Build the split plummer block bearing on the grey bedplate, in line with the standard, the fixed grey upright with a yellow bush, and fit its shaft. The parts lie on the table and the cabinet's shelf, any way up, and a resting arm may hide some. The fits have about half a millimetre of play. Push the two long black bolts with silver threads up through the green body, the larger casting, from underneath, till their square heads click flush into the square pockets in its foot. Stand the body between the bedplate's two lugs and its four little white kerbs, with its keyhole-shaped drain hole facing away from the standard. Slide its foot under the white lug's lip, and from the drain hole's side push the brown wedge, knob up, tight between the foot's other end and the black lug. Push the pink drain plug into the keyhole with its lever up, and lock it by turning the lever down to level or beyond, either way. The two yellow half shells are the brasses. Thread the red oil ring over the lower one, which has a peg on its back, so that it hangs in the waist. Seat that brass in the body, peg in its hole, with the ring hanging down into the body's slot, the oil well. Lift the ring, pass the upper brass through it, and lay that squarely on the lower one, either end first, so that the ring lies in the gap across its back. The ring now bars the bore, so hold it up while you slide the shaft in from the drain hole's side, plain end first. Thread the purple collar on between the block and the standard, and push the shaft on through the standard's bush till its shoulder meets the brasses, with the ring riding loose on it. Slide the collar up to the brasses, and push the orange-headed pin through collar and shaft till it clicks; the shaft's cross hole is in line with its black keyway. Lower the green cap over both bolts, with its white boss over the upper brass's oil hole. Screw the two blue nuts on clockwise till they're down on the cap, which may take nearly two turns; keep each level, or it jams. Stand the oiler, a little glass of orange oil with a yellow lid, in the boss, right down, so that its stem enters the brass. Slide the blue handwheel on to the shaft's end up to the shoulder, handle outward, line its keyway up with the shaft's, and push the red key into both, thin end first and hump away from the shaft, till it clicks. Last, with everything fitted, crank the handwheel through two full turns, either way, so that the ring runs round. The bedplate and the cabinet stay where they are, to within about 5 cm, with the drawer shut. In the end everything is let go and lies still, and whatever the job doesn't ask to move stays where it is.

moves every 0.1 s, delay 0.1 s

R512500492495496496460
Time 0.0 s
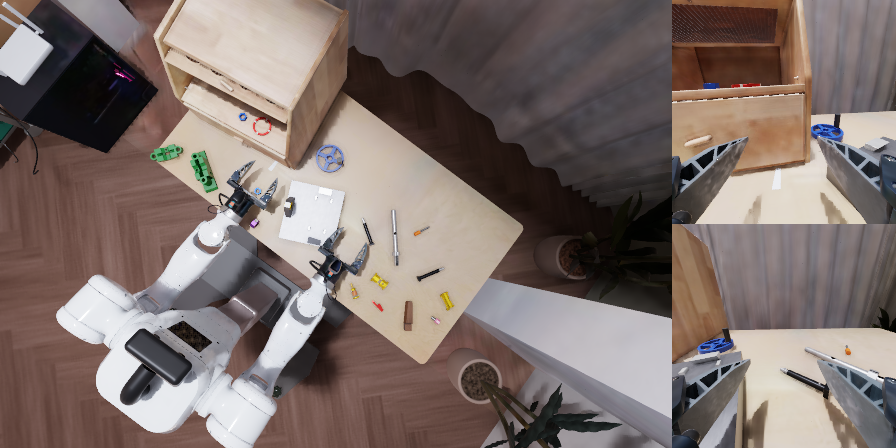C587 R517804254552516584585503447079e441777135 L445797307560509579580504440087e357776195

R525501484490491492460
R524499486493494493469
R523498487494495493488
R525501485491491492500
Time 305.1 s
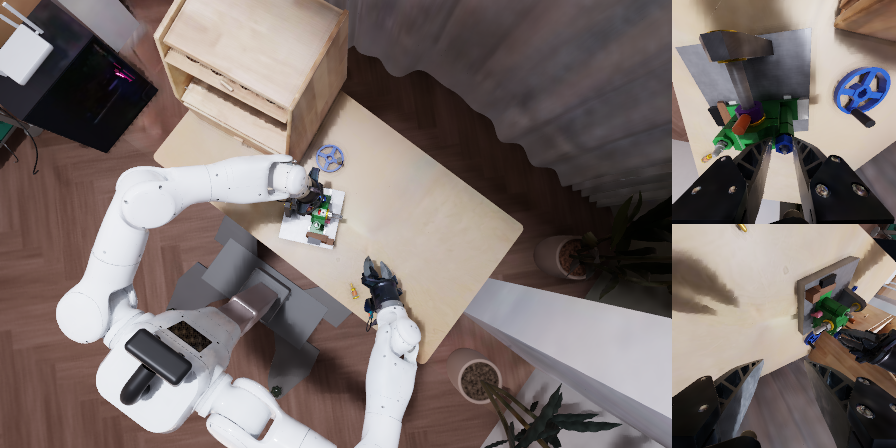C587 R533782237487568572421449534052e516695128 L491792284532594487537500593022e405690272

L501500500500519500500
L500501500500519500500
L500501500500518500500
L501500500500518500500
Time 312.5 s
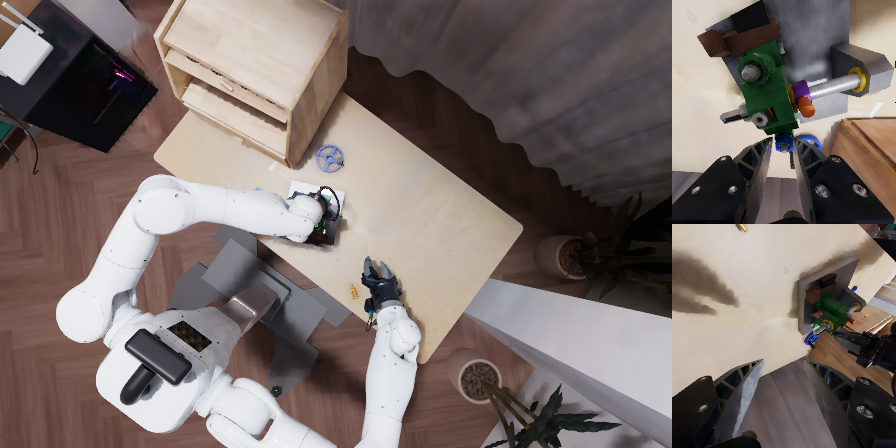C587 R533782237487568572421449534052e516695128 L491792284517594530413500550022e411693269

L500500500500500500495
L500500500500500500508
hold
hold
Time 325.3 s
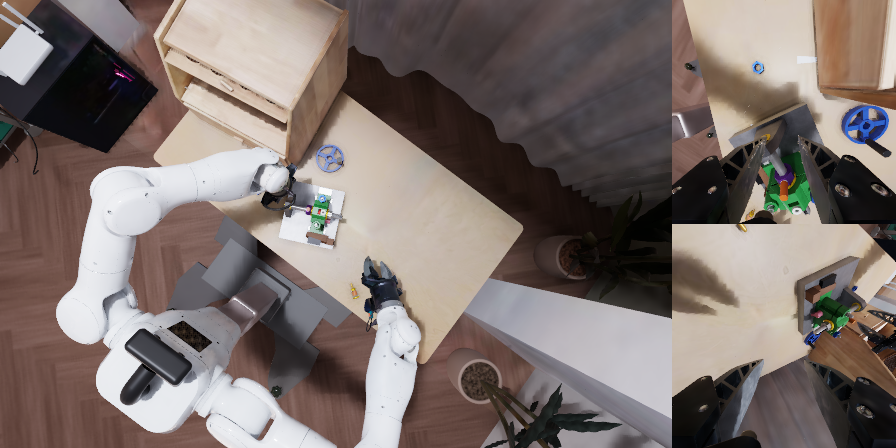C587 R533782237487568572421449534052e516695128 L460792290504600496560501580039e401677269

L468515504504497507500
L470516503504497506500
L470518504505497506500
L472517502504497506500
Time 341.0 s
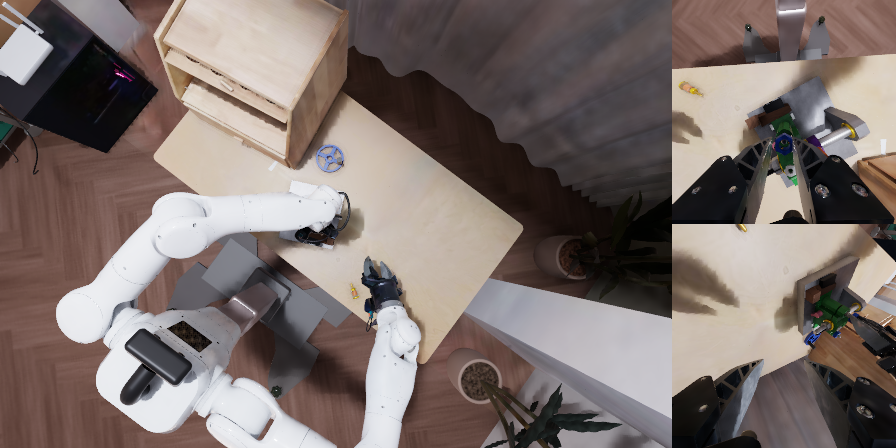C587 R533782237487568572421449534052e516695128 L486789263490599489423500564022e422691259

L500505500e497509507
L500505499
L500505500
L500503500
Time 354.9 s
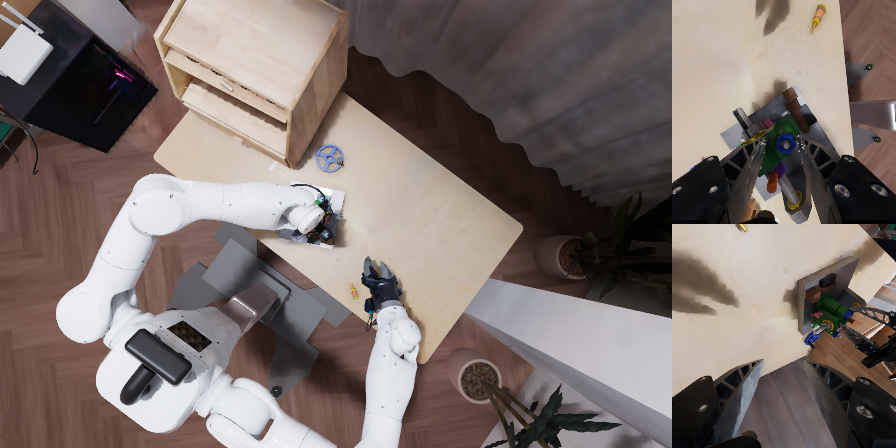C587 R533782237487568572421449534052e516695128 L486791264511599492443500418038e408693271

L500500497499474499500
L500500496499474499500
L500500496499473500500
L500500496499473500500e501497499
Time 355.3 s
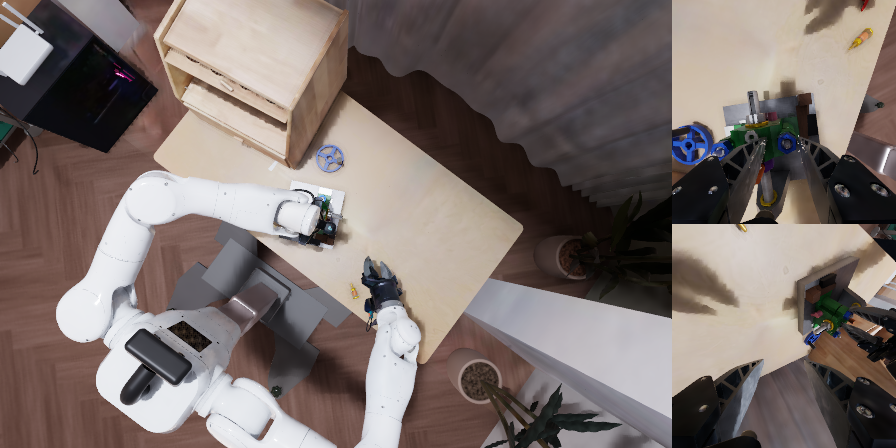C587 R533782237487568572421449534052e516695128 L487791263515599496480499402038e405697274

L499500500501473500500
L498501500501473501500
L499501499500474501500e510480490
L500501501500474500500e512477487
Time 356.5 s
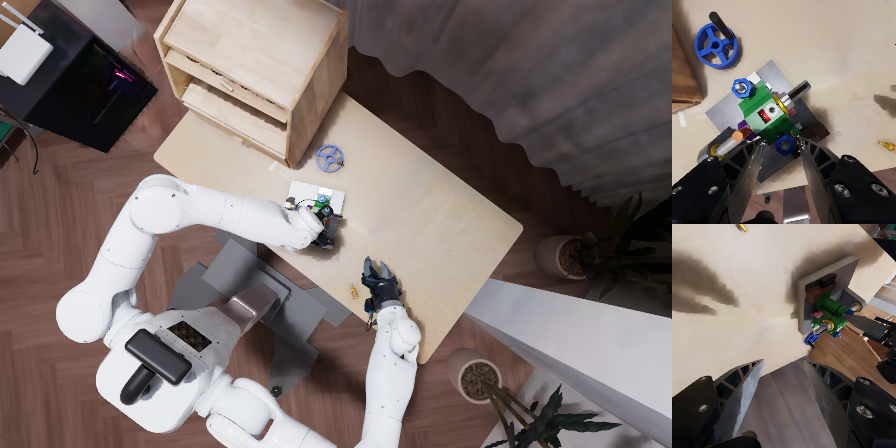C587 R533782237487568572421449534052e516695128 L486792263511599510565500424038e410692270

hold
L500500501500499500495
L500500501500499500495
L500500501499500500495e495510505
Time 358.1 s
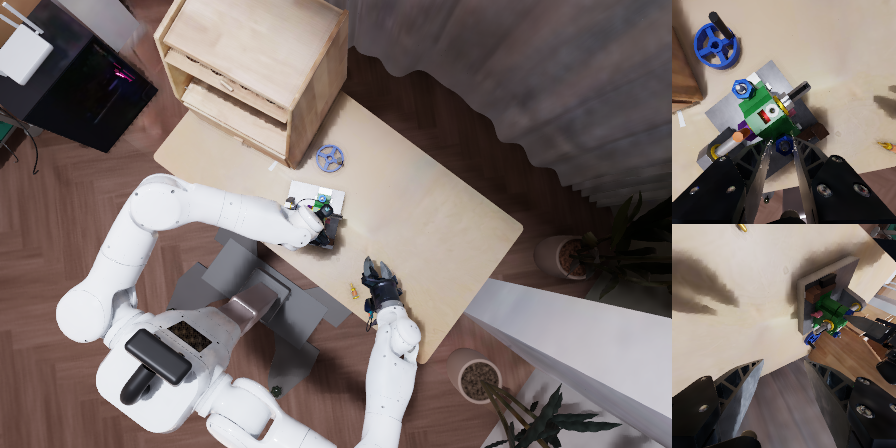C587 R533782237487568572421449534052e516695128 L486792263511599509565500424022e409695271

L500500499500500500495
L500500500500500500495
L500500500500500500495
L500500500500500500508
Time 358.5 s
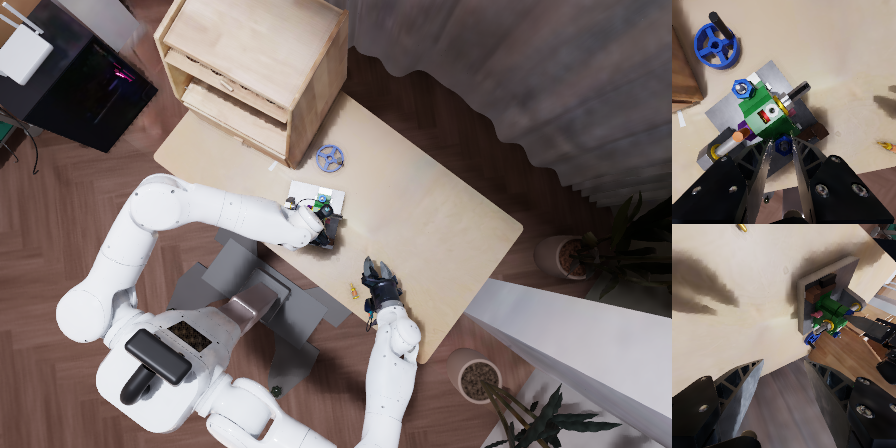C587 R533782237487568572421449534052e516695128 L486792263511599509565500424022e409695271

hold
hold
hold
L500500500500510500500
L500500500500520500500
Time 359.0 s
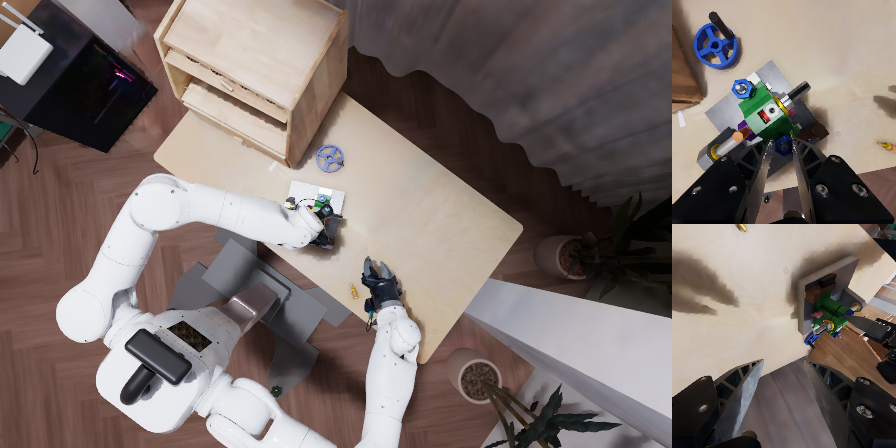C587 R533782237487568572421449534052e516695128 L487792263512599508557500418022e408695272

L499500501500523500500
L499500501500523500500e493506506
L498501500500522500500e494506505
L499501499499522500500
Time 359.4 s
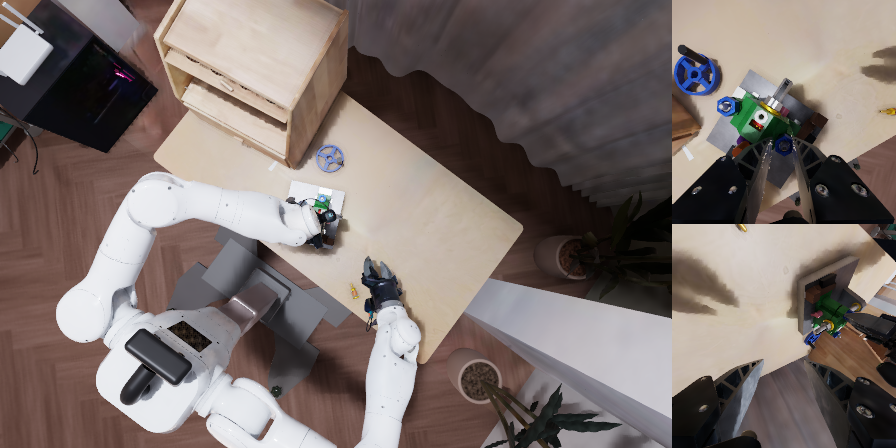C587 R533782237487568572421449534052e516695128 L486792263514599504524500403022e406697273

L499500500500523500500
L500500501500522500500
L500500500499522500500e502493498
L500500500499522500500e505485495
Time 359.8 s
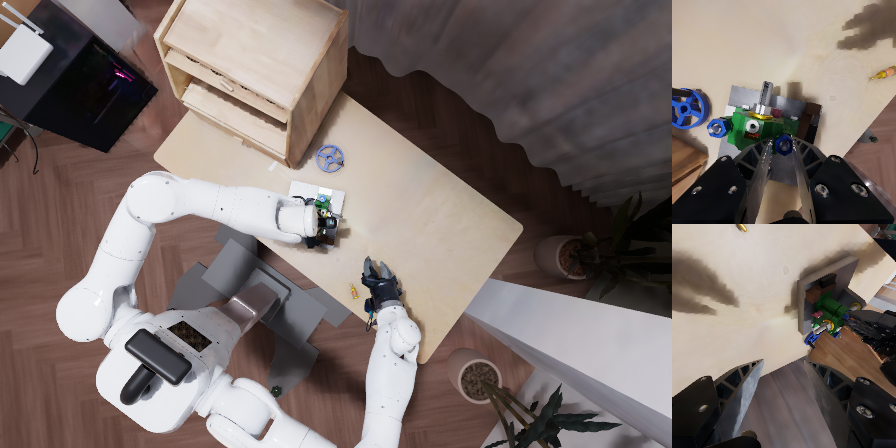C587 R533782237487568572421449534052e516695128 L487792263515599498490499401022e405697274

L498501502501523501500
L498501501500523501500
L499500501500523501500
L499500501501522500500e514478485
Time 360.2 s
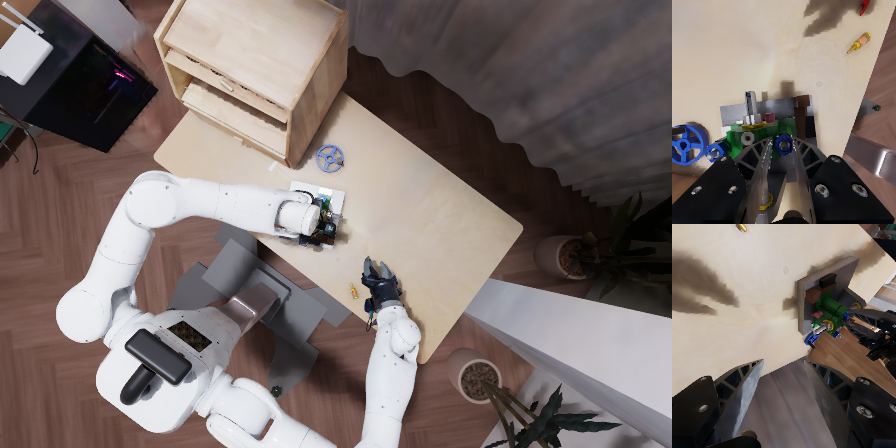C587 R533782237487568572421449534052e516695128 L486792263513599493456500410022e408692271

L499501502501522500500e513480485
L498501502501524501500
L499501502500523501500
L499500502500522501500
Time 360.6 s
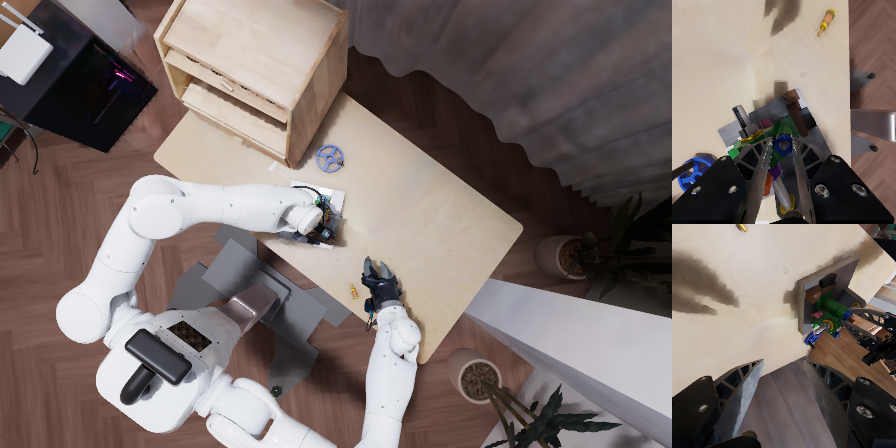C587 R533782237487568572421449534052e516695128 L486792263510599489427500431022e412687266

L500500501501522500500
L500500501501523500500
L499500501500523501500
L499501501500523501500
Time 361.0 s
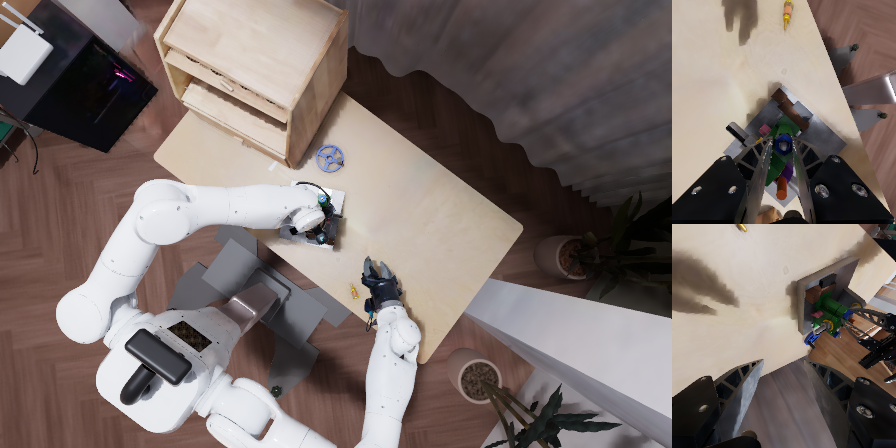C587 R533782237487568572421449534052e516695128 L486792263506599487410500457022e415687264

L500501501501523500500
L500501501501523500500
L499501501500523500500
L500501501500522500500
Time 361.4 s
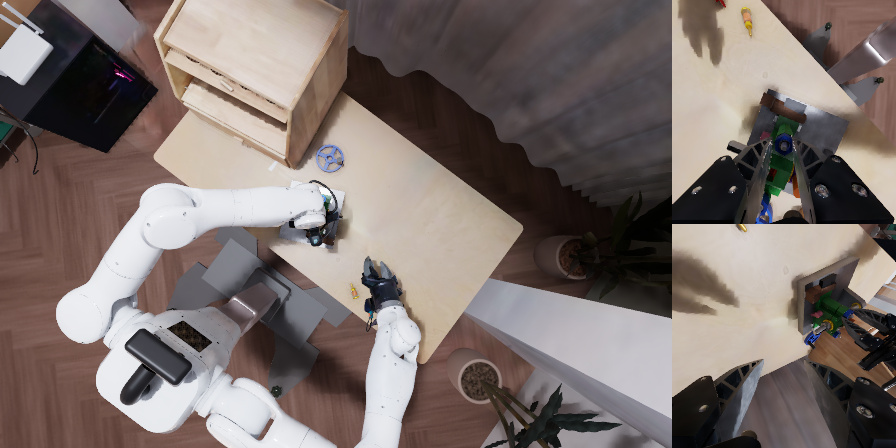C587 R533782237487568572421449534052e516695128 L486792263502599486400501491022e417688262

L500501501500522501500
L500501501501523501500
L500501501501523500500e503507499
L499501501500523500500e502508500
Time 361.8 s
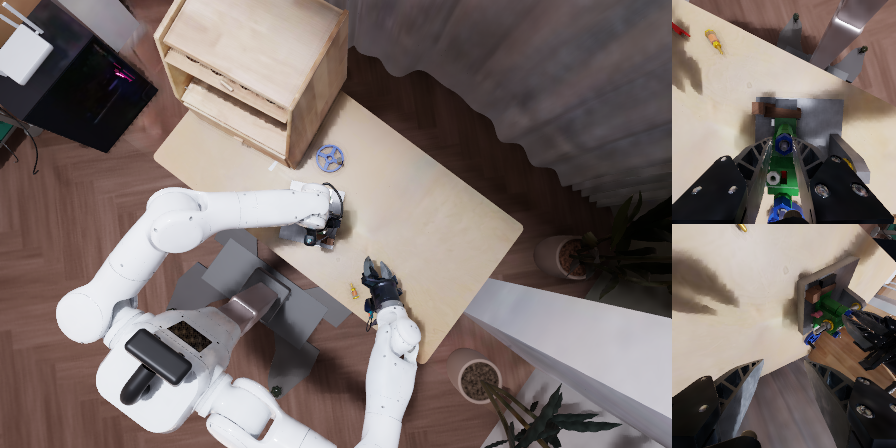C587 R533782237487568572421449534052e516695128 L486792263496599487405500530022e420691261

L499501500499522500500
L500501501500522500500
L500501501501523500500
L500501501501523501500
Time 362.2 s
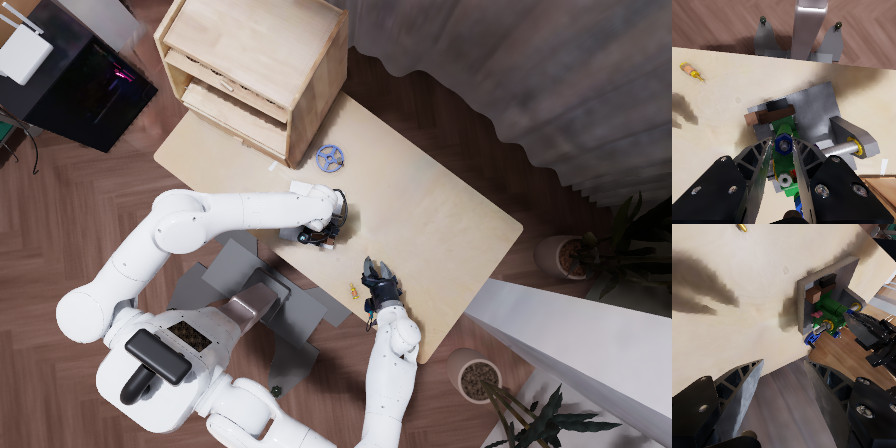C587 R533782237487568572421449534052e516695128 L486792263492599488418500558022e421692260

L500501501500513501500
L500501500e499504503
hold
hold
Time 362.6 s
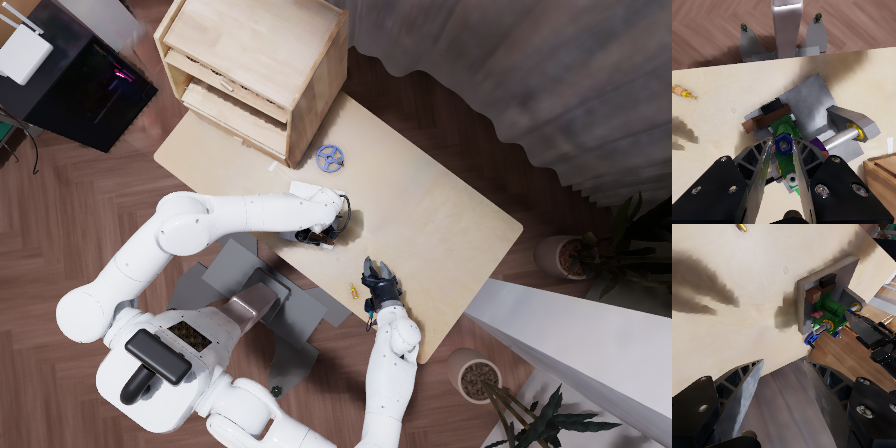C587 R533782237487568572421449534052e516695128 L486792263490599489426500567022e422694259

L499501500500499500517
L499501501500499500517
L500500501500500500510
hold
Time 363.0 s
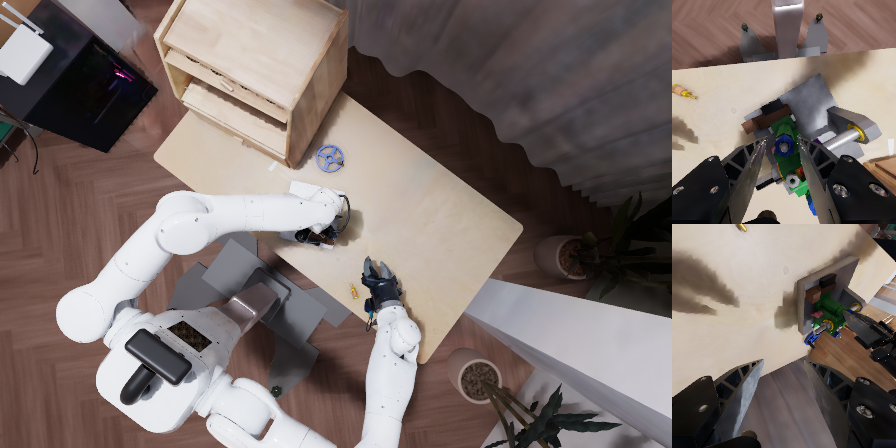C587 R533782237487568572421449534052e516695128 L486792263490599489425500566038e422694260

hold
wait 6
L500500500500488500500
L500500500500476500500
L499499501500473500500
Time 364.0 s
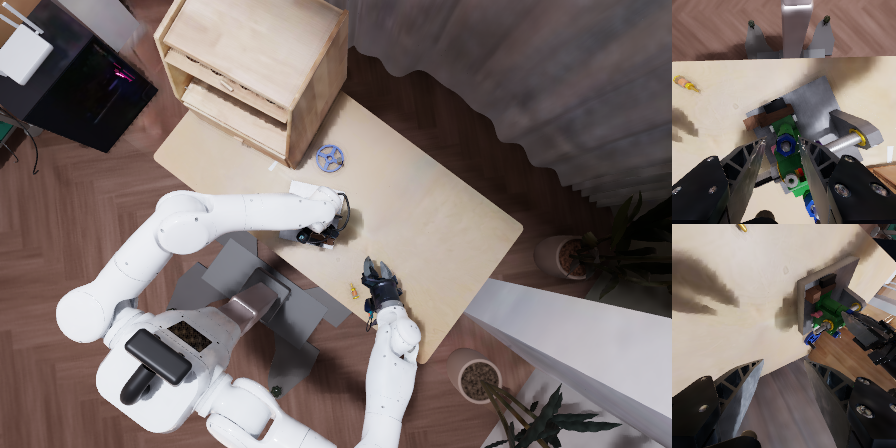C587 R533782237487568572421449534052e516695128 L487792263493599487412500548038e421693261

L498499501500473500500
L498500500500473501500
L498500500500473501500
L499500500500473500500
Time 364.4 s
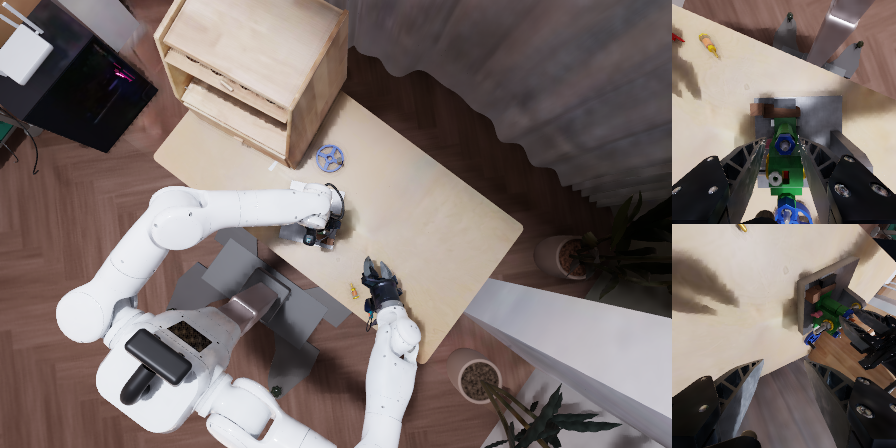C587 R533782237487568572421449534052e516695128 L486792263497599486401499513038e418692263

L500500500500473500500
L500500499500473500500
L500500499500473500500e489500509
L499499499500485500500e492502507
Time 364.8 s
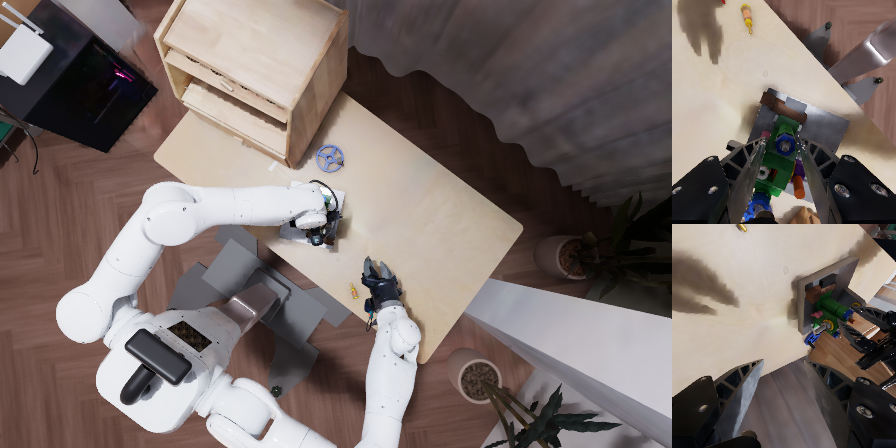C587 R533782237487568572421449534052e516695128 L486792263504599487404500470038e415691265

L500500497499497499500
hold
hold
hold
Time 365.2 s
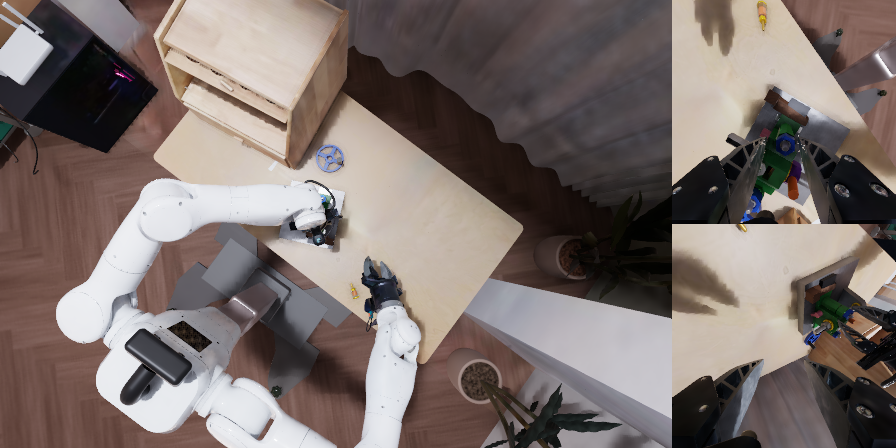C587 R533782237487568572421449534052e516695128 L486792263504599487405500469037e414691266

L499500500500499500495
L499500500500499500495
L499500500500500500495
hold
hold
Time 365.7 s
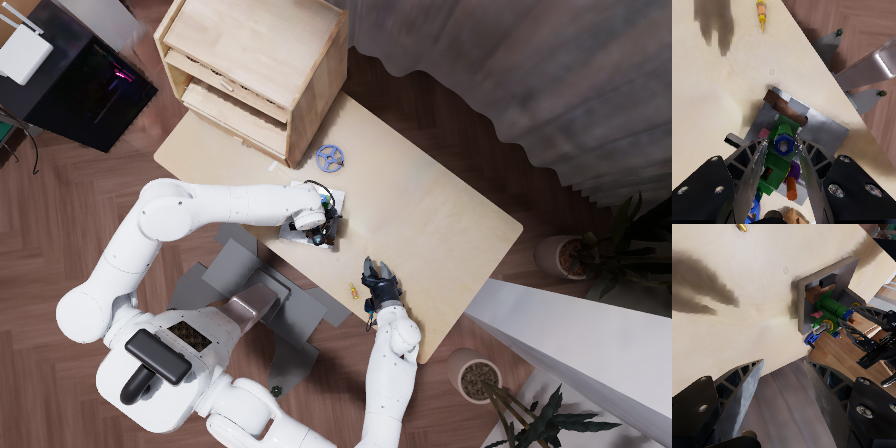C587 R533782237487568572421449534052e516695128 L486792263504599487405500469032e414691266

hold
L500500500500500500495
L500500500500500500495
L500500500500500500495
L500500500500500500495
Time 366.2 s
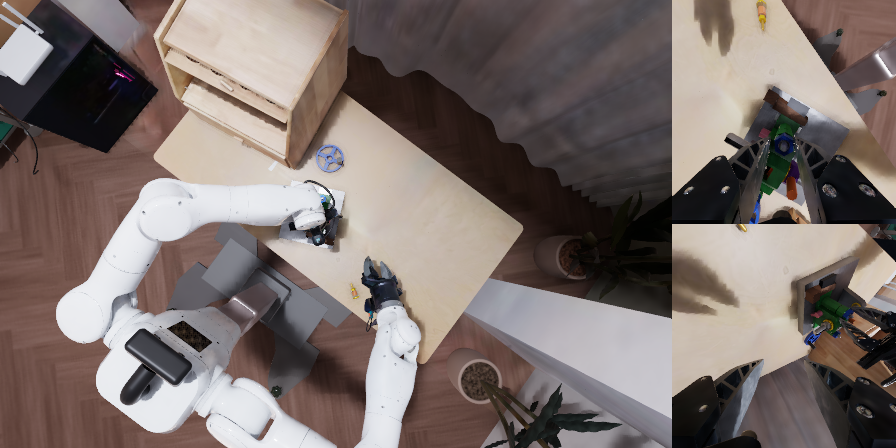C587 R533782237487568572421449534052e516695128 L486792263504599487405500469026e414691266

L500500500500500500495
L500500500500500500495
L500500500500500500495
L500500500500500500495
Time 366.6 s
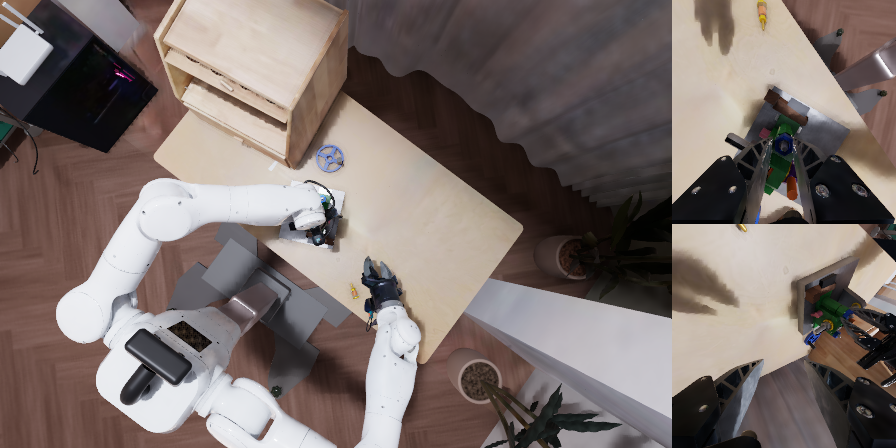C587 R533782237487568572421449534052e516695128 L486792263505599487405500469022e414691266

L500500500500500500495
L500500500500500500495
L500500500500500500508
hold
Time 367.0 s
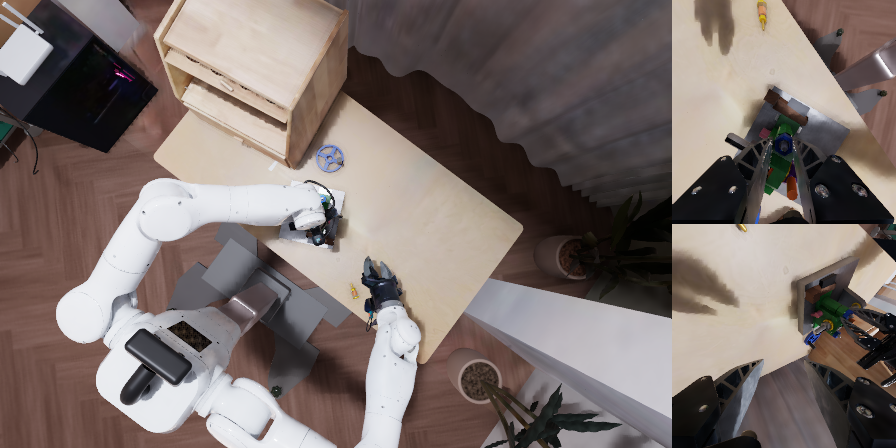C587 R533782237487568572421449534052e516695128 L486792263505599487405500469022e414691266

hold
hold
L500500500500510500500
L500500500500520500500
L500501500500523501500
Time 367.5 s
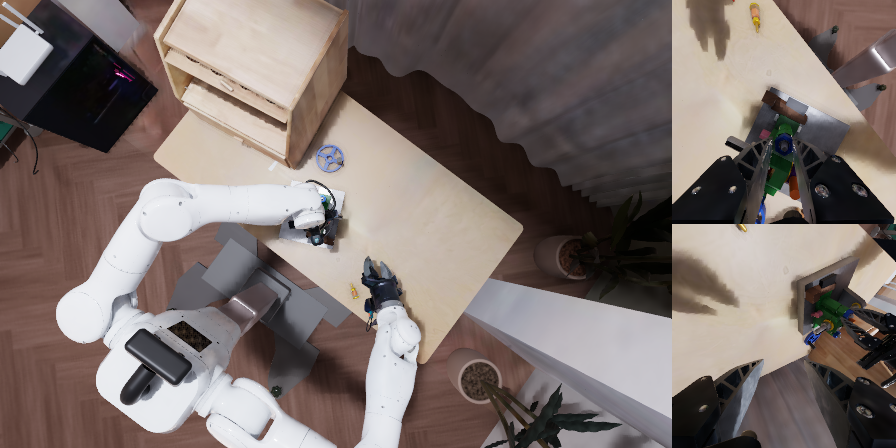C587 R533782237487568572421449534052e516695128 L486792263503599486401500483022e415691266

L500501500500524501500
L501501500500524500500
L501501499500523500500
L501501499501523500500
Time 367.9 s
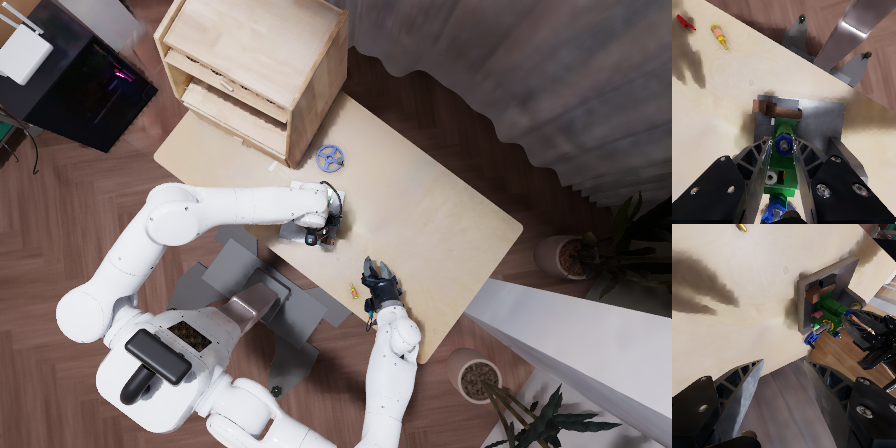C587 R533782237487568572421449534052e516695128 L486792263497599486403500523023e418693263

L501501499501523500500
L500501500500513500500
L501501499500503500500
hold
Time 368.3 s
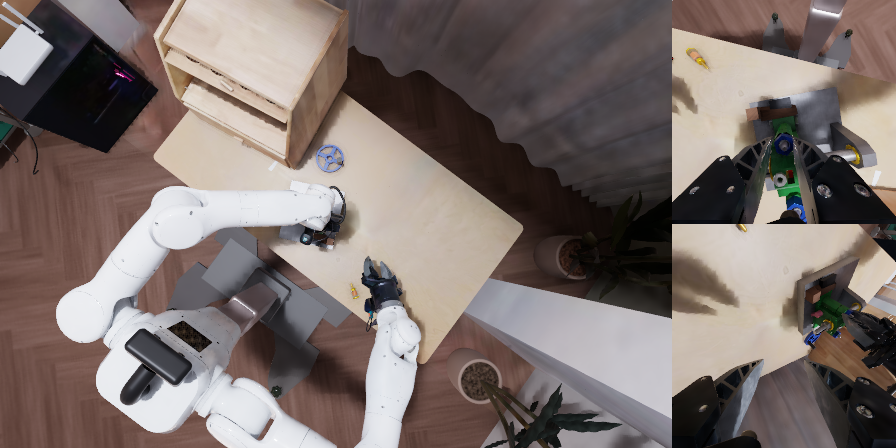C587 R533782237487568572421449534052e516695128 L486792263495599487408500538024e419693262

hold
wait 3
L500501499500500500514
L500501499500500500508
hold
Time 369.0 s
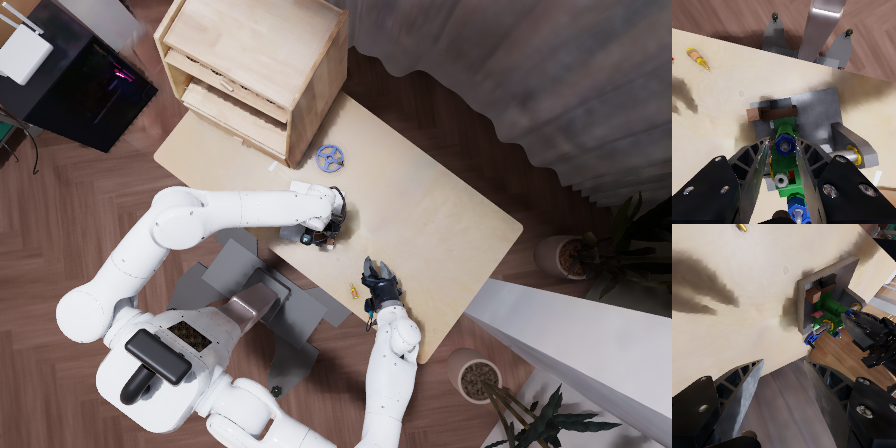C587 R533782237487568572421449534052e516695128 L486792263495599487408500538033e419694262

hold
hold
hold
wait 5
R498504495498505507489 L500489502
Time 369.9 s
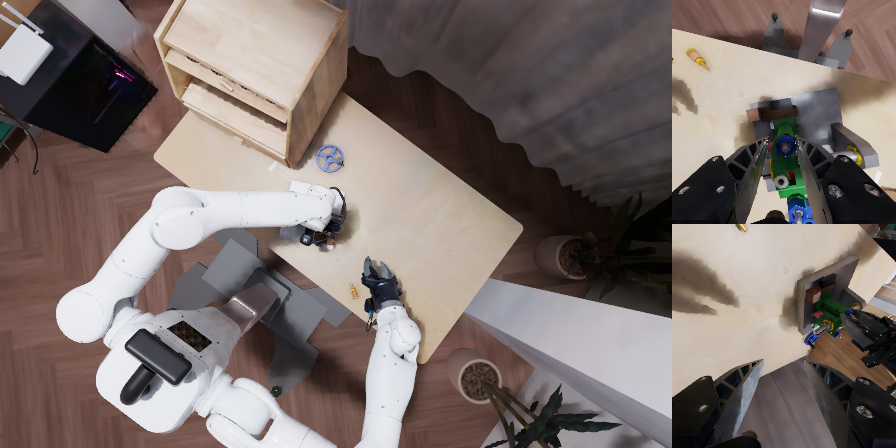C587 R532782236486568572423447536049e516696127 L486792263494599487408500538032e418692263

R497508490497509513489 L501478504
R497510488497510515494 L493478512498495494500
R498510488497511515500 L483485519496491490500
R498510488497511514500 L473493523496489490500
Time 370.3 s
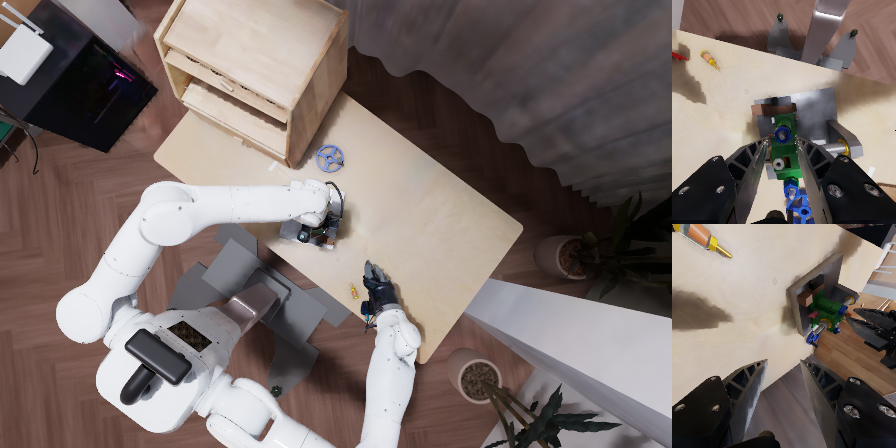C587 R531786232482568571442434549041e515698125 L482785269505599484405510530032e409687268

R497509488497510514500 L473498520496489490500
R498505493498506509500 L481499513498493494500
R499506493498506509500 L481499513498493493500
R498508490497509513500 L478498518496490490500
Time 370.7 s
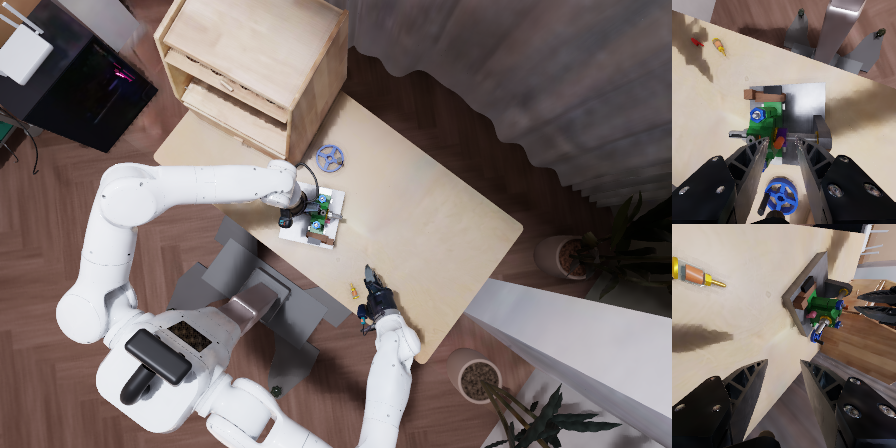C587 R530788229479567571457428555041e514701122 L475784274518597482404521519032e395683274

R499507491497507508500 L480499516497492494500
R499506492498506508500 L482499513497493493500
R497506492498509513500 L479497518497490490500
R499507492498507509500 L481499516498492494500
